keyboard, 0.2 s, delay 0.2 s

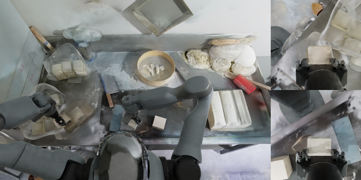R -19 1167 354, 0 100 -1, -87 1 49, 76. L -469 1098 337, -1 100 0, -68 -1 73, 73. Camera 1236, 0 89 45, 100 0 0

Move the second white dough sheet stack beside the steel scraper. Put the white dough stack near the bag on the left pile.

R> x7 L> x6
